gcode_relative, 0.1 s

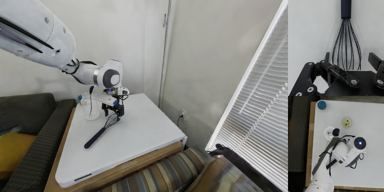R 713 111 29, -16 1 -99, -15 99 3, 88. Camera 405 -299 440, 76 46 -45, 54 -84 5

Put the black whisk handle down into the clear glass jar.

G91 G1 X-0.5 Y-0.2 Z-0.6
